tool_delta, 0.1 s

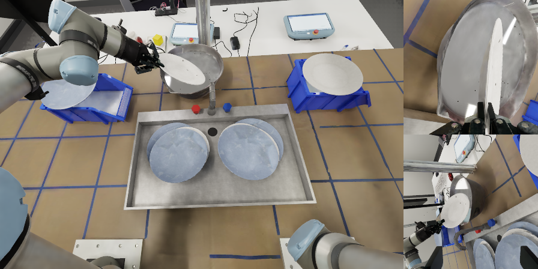R 456 282 316, -74 52 43, 45 85 -26, 88. L -190 460 511, 56 78 28, 64 -63 44, 6. Camera 687, -5 91 41, 100 6 0

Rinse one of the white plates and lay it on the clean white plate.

R500500500500500500500 L521510582513506496494
